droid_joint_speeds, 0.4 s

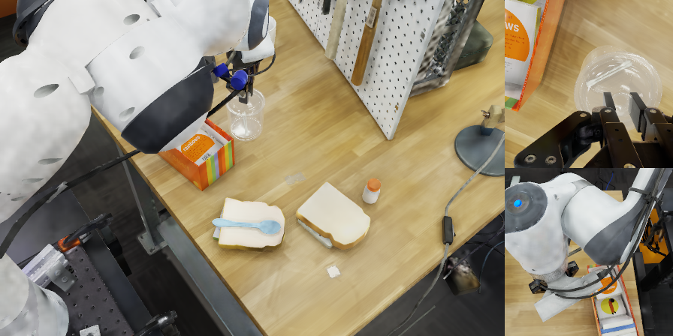R joints -24 48 47 -104 -47 131 106, 609 199 121, 1 0 -100, 87 50 1, 20. Camera 147 -454 944, 35 47 -81, 81 -59 0

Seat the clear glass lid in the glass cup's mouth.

[0.00, 0.00, 0.00, 0.00, 0.00, 0.00, 0.00, 1.00]
